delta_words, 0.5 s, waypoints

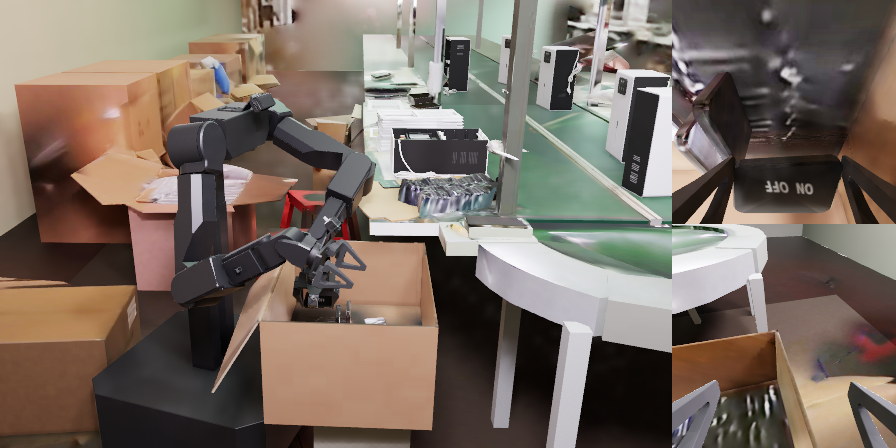R 43 606 1324, 89 34 -31, -32 -1 -95, 99. L -52 842 1640, 2 96 28, -100 0 8, 83. Camera 631, 0 34 94, 100 0 0

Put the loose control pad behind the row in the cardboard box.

R right 0 L right 5 down 3 ccw 1 open 14
